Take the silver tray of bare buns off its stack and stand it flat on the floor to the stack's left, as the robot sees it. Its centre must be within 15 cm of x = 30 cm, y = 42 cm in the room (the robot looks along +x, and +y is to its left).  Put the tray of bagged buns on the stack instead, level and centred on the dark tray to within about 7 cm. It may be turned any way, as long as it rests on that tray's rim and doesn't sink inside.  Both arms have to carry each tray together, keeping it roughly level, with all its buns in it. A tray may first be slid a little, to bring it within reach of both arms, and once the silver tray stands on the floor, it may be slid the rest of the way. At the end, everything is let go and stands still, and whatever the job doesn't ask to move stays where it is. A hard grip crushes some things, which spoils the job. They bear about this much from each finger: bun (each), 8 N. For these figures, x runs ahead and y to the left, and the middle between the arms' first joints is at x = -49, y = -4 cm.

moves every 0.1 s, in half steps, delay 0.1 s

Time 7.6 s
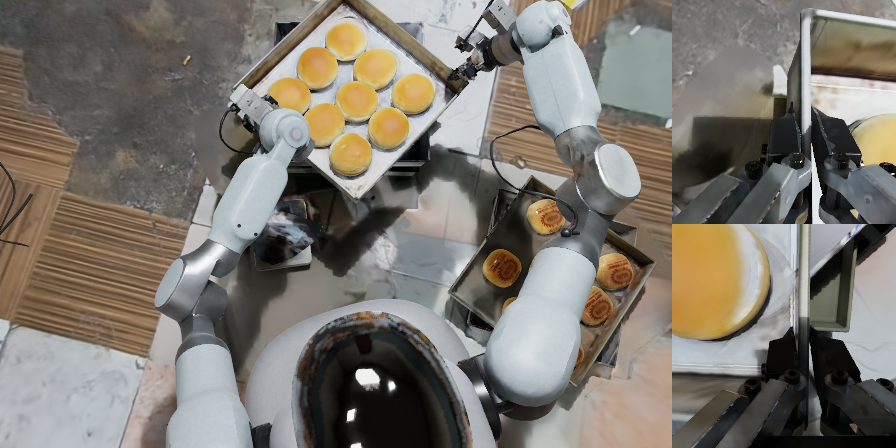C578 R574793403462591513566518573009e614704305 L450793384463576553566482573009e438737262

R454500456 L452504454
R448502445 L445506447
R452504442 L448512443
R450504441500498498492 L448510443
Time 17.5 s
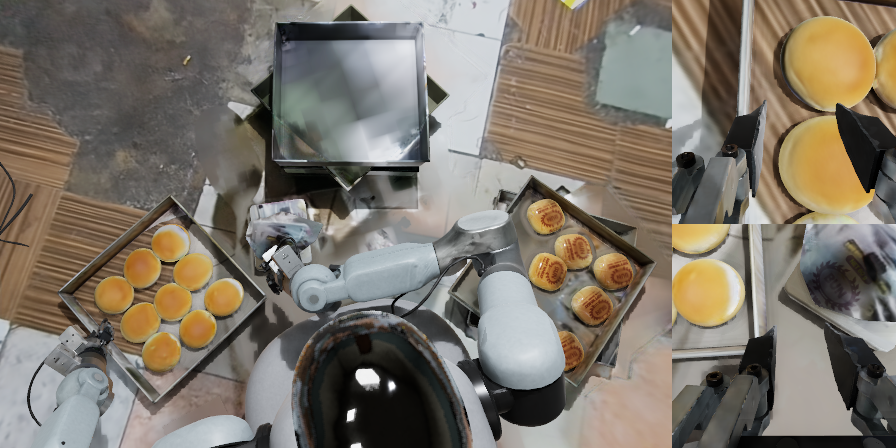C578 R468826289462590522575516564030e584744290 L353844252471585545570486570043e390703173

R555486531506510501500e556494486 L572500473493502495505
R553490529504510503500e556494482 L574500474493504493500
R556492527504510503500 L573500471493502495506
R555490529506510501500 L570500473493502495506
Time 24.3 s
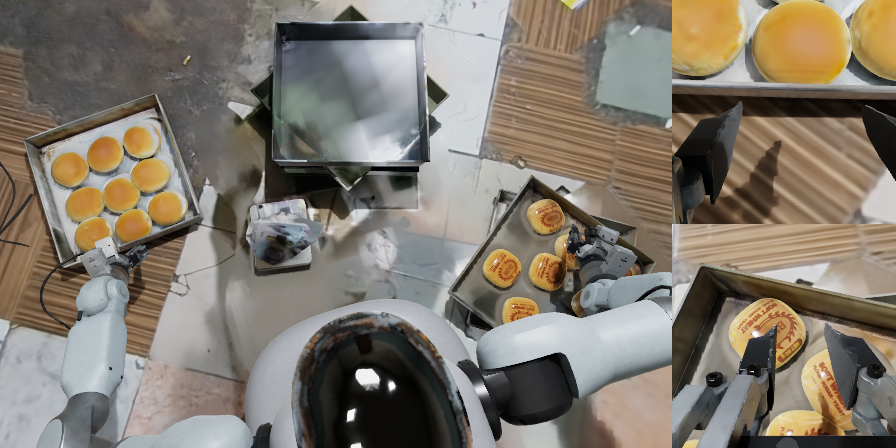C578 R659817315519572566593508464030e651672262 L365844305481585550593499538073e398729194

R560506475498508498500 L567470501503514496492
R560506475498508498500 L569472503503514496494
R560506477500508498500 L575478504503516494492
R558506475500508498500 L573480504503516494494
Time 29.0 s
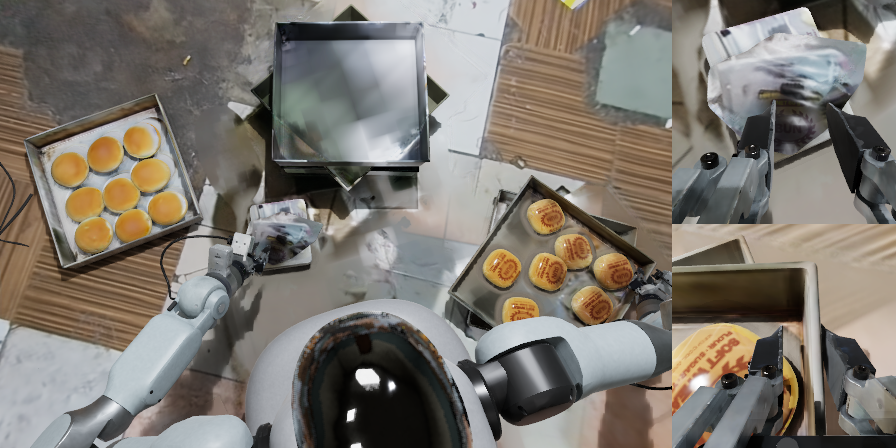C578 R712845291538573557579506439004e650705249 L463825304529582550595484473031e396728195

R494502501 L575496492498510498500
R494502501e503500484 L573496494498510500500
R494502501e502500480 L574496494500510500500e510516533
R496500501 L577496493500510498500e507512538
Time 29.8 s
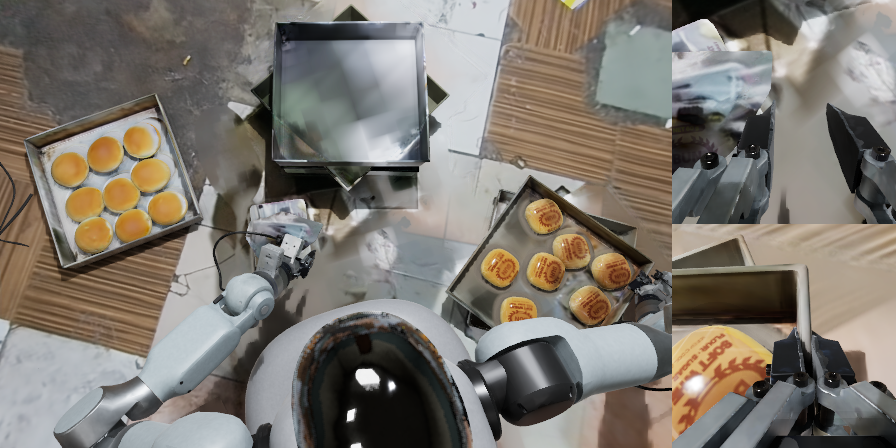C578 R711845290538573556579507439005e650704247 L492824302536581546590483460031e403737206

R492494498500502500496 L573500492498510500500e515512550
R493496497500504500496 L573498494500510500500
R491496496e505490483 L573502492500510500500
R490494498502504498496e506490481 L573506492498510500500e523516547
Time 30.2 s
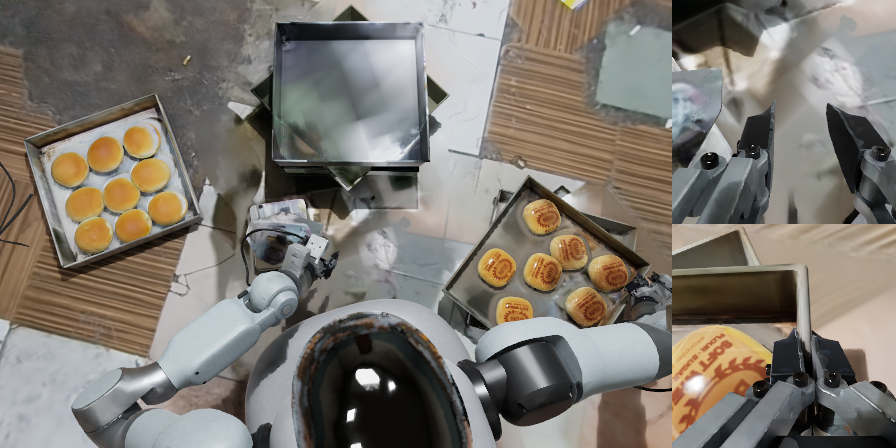C578 R709845289538574555578507437005e651703247 L507823301539581543587483454031e407740214

R490494498 L568506495500510500500e522510555
R488498498500504500496 L566506497500510500500
R490496500 L569508491498510500500
R489494502500504498496 L569508493500508502500
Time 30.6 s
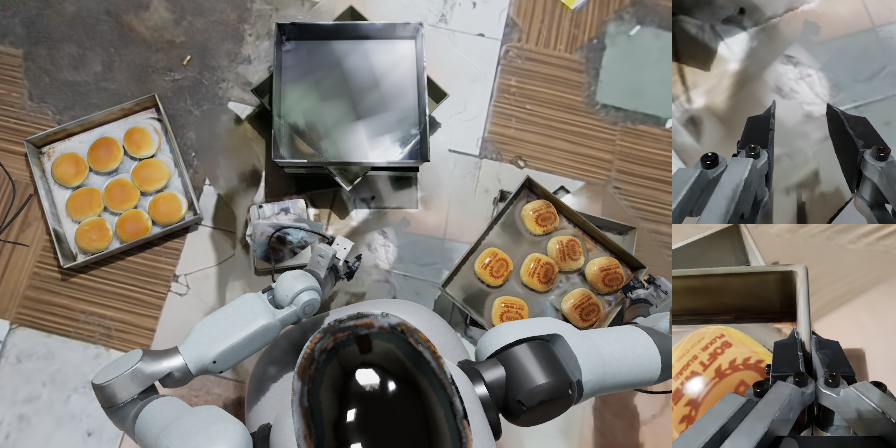C578 R706845287540574554576507435005e651702246 L521824300543581540583482448031e413744223

R488496500 L569508493500508502500e531506559
R487496502502504500496e503492484 L571508491498510500500e529500569
R487496502e503492482 L566508497500510502500
R487496502502504500496 L566510495500510502500
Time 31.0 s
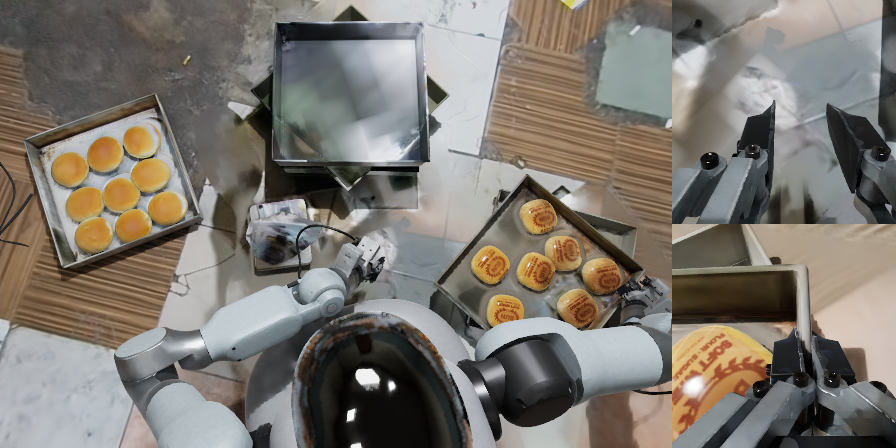C578 R704845285542574553574507433005e652700245 L535824299544581538580483443031e420746233

R487496502 L569510489500510500500e543502553
R487496502500504500496 L567512493500508500500e541496561
R487494502 L566512497500510502500
R487494502502502500496e503494484 L566512495500510502500
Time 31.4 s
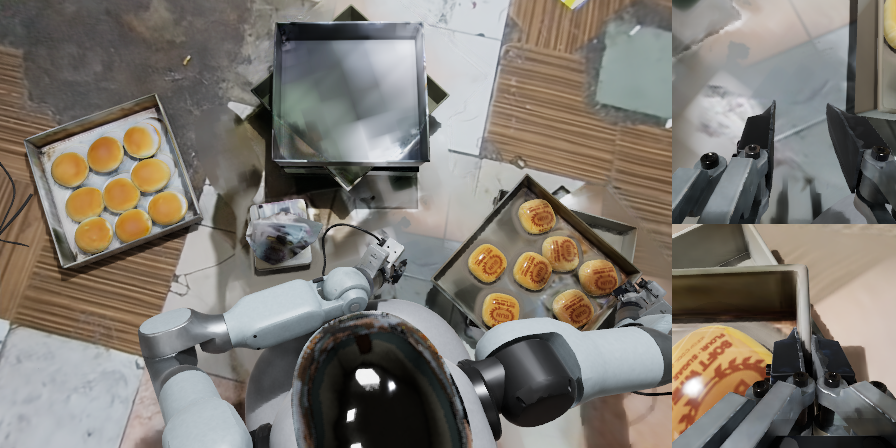C578 R701845284543574551571507430005e652700244 L550825297547581535576482437031e429747242

R487496504502502498496e502496480 L566512495500510502500
R493496505 L538510495e530488543
R495496507 L533510496498504502500e526484546
R495494507 L532510502500504502500
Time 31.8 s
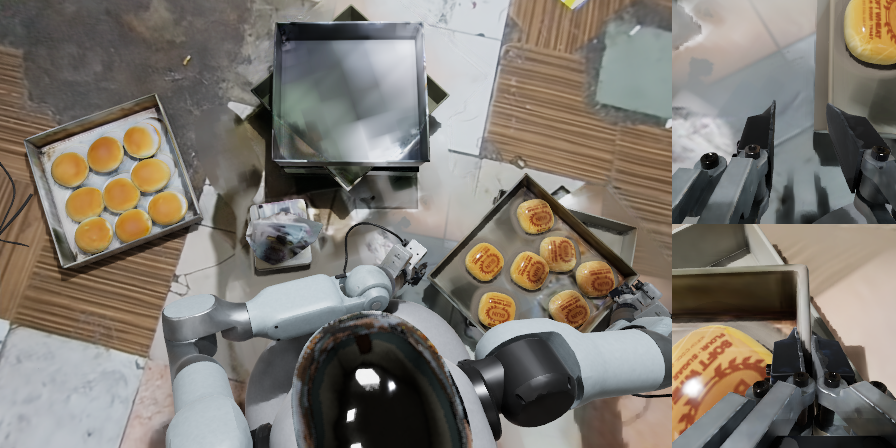C578 R700845283545574551570506429005e652699243 L560827296548582532573483434031e437747249

R495494507502502500496 L543506498500506500500
R497496507 L523508496
R498496510 L517508497e517488526
R498494510 L519508498500502502500e517486530
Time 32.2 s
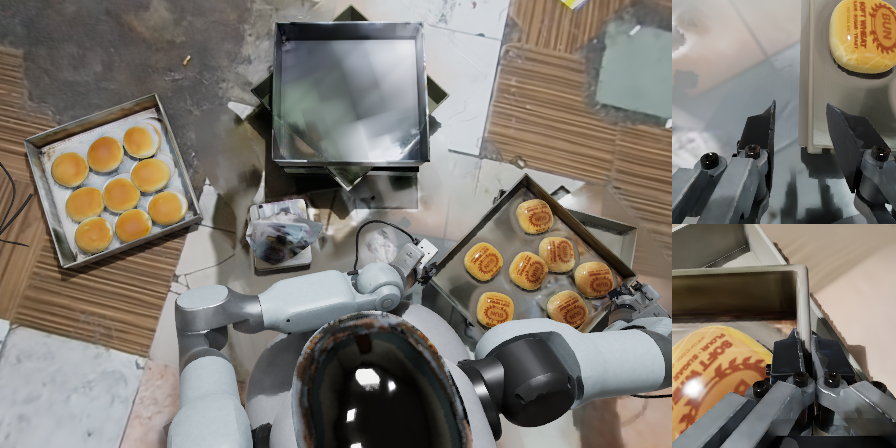C578 R699845282545574551569507428005e652699243 L566827296550581530571482432031e442746253

R498494510 L520506502
R498496510e501498482 L514506501500502500500
R498496510e502498480 L513506498
R500494510 L515506499500502500500
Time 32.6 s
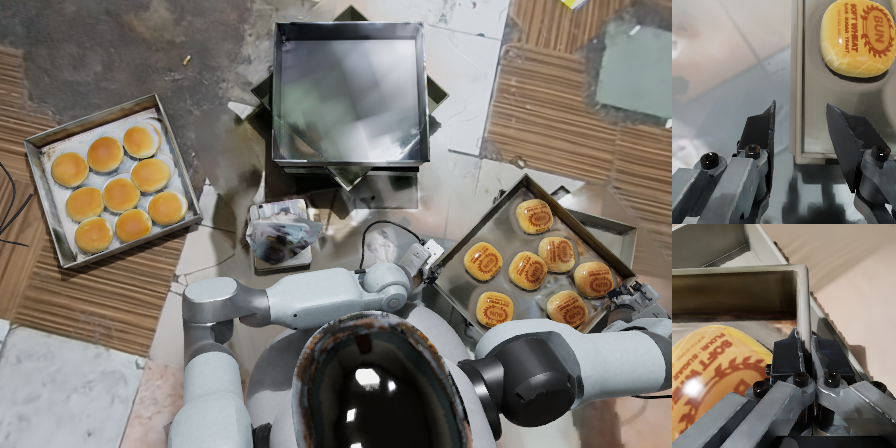C578 R699844282545574551569507428005e652699242 L570828296550581530570483431031e445745257

R498496510 L516504499e515490519
R498496508 L511506496e513488519
R499496504 L504504501
R502498498 L498504500
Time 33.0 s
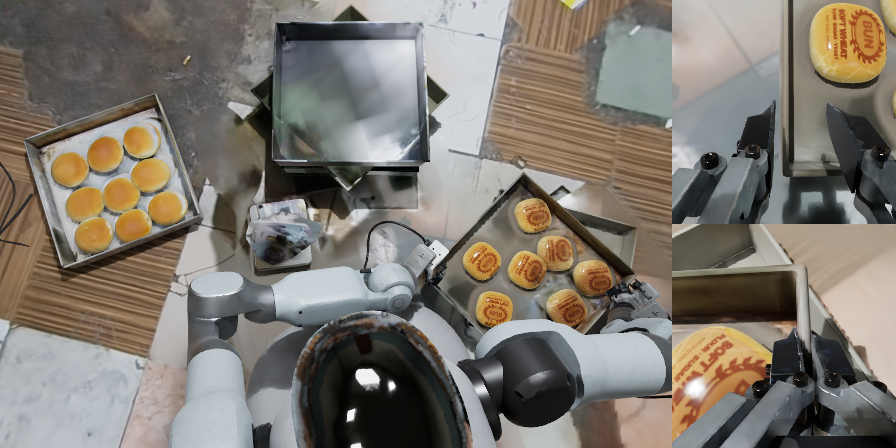C578 R698844283545573551570508429005e652699241 L572828295550581530569483430031e447744259

hold
hold
hold
L497518495497500504500
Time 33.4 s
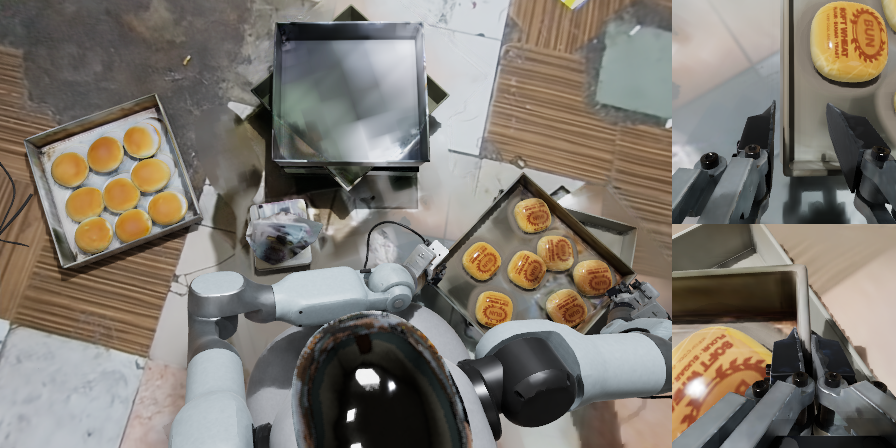C578 R698844283545573551570508429005e653699241 L572828295550581530569483430031e448744259

L494534491495500505500
L492550488495500505500
L492558486495500503500
L497558493
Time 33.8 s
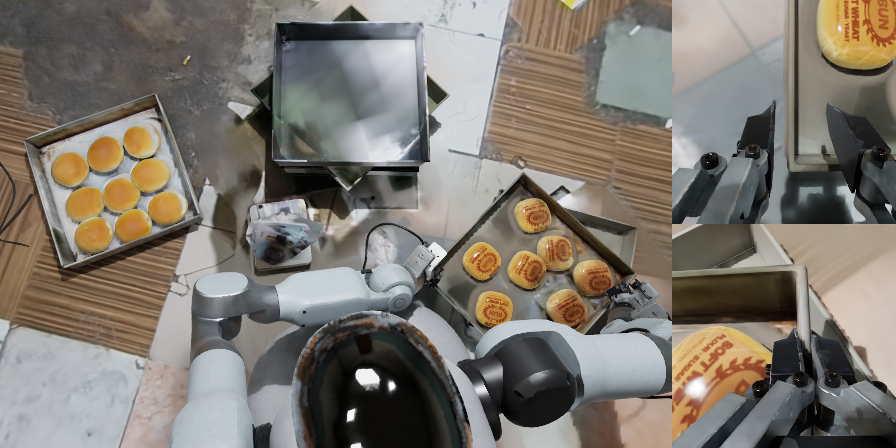C578 R698844283545573551570507429005e653699241 L571836294548583527570483431031e449745258

L498558498
L498548500
L496540499
Re500500488 L498522500500500502469e507514483
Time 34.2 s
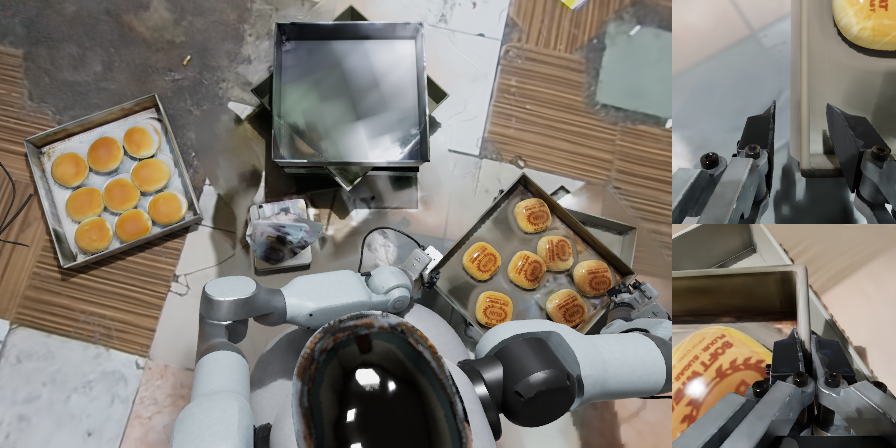C578 R698844283545573551570507429005e653699240 L571845294548584527570483431031e452747257

Re500500488 L500508498500500502469e503512484
L503502496498500500479
L498502502500500500493
L498502502500498500493
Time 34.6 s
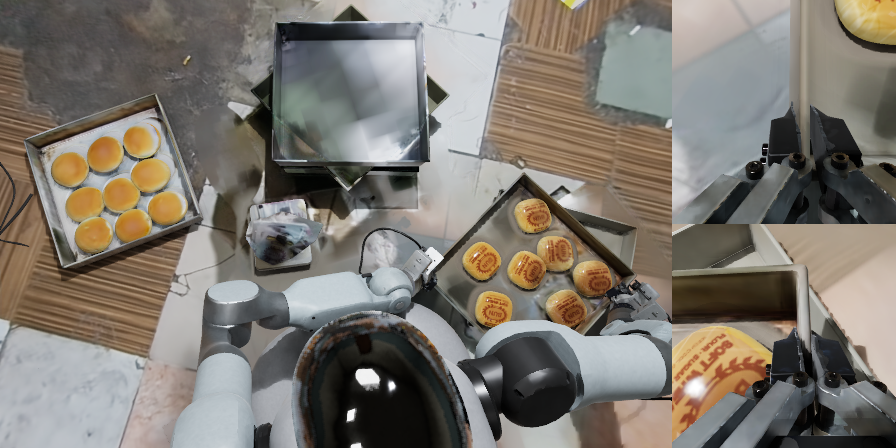C578 R698844283545573551570507429005e653699239 L571846293547584527570483430008e453748255

L498502502500498500493
R502490502 L498492502
R502480502 L496480501
R504460503 L500458500
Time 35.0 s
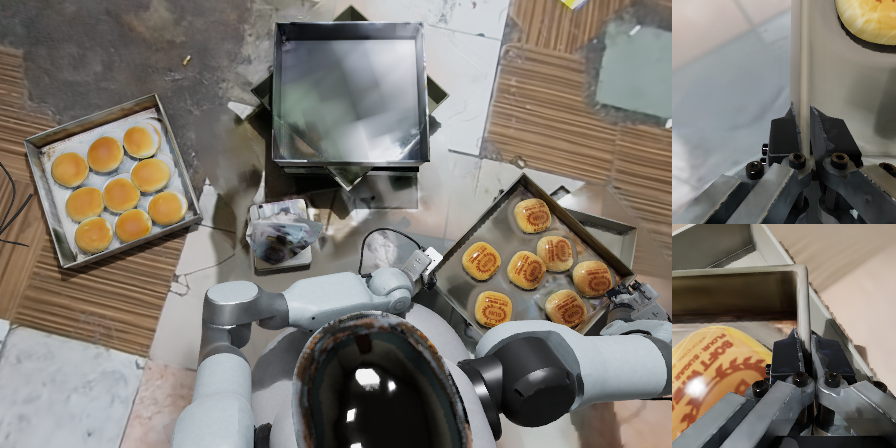C578 R697843282544574551570508429005e653696241 L570845293547584527570483431008e452748255

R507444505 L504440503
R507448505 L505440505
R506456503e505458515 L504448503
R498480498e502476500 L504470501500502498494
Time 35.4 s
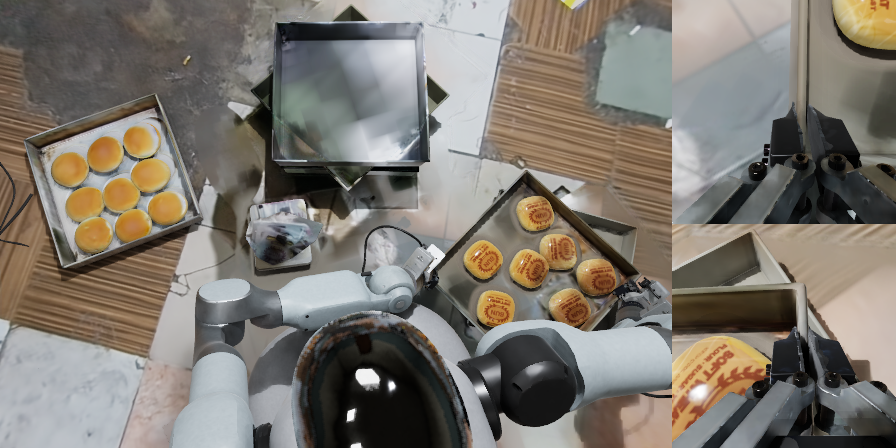C578 R700832284546572552570507429000e654689245 L570836294546584528571483432000e450747256

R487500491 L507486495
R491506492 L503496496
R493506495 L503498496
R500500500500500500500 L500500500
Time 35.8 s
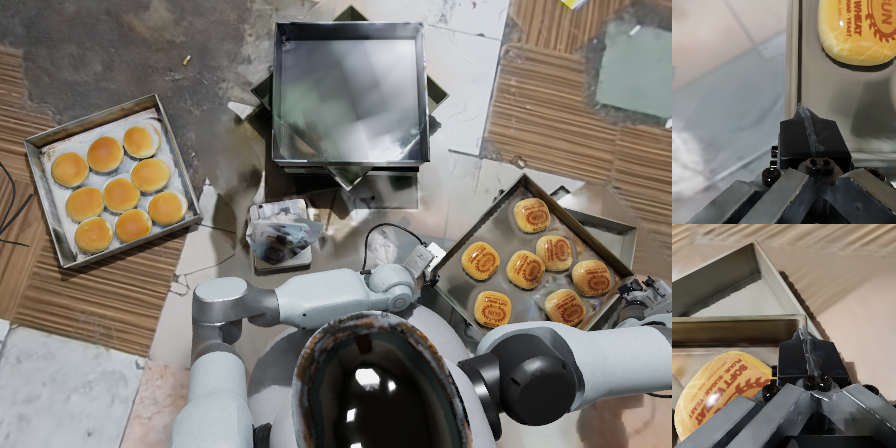C578 R699832284545572552570507429000e654687245 L570834294547584527570483431000e449746256

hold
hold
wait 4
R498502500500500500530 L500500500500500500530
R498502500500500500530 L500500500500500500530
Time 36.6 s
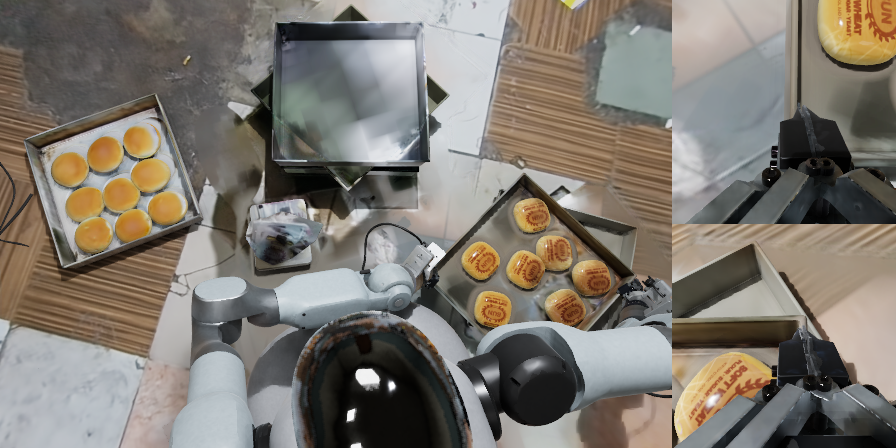C578 R699832284545572552570507429004e654687245 L570834294547584527570483431004e448746256

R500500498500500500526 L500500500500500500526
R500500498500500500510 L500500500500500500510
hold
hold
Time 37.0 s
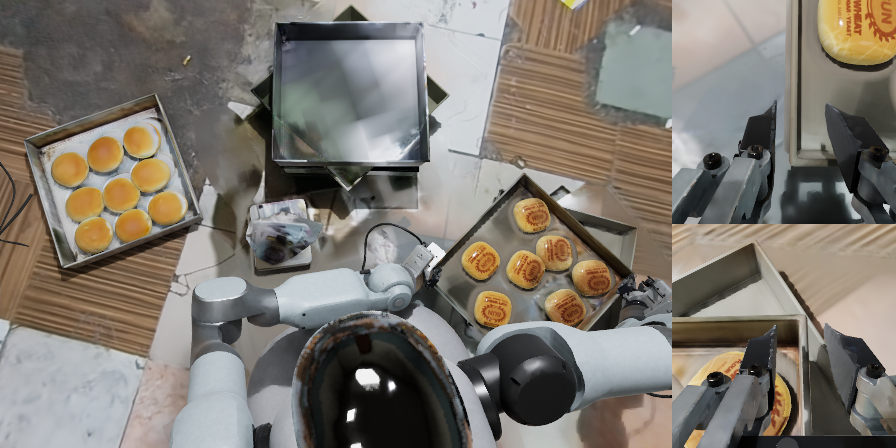C578 R699832284545572552570507429030e654687245 L570834294547584527570483431030e449746256

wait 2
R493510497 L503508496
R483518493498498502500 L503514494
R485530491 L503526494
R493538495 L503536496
